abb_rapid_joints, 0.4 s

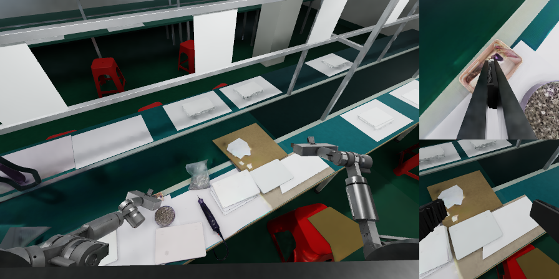R joints 108 -68 -70 -77 13 52 -10, 723 -521 374, 76 -1 -65, 0 -100 2, 96. L joints 61 95 -95 -13 39 12 -24, 590 288 49, 52 -21 -83, -38 -92 0, 0. Torso joints 408. Base. Camera 60 -2 1173, 66 -3 -75, -2 -100 2
T_ROB_R: MoveAbsJ [108.2,-67.7,-70.0,-76.9,13.1,52.0,-10.3], vmax, fine, tool0;
T_ROB_R: g_MoveTo 96.0;
T_ROB_L: MoveAbsJ [61.2,94.6,-95.4,-12.8,38.7,11.6,-24.3], vmax, fine, tool0;
T_ROB_L: g_MoveTo 0.0;
Set_torso [407.9];
Set_base [0.0,0.0,0.0];

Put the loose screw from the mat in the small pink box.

T_ROB_L: MoveAbsJ [55.8,93.4,-118.1,-2.6,74.1,7.0,-37.4], vmax, fine, tool0;
Set_base [-0.1,0.0,0.0];
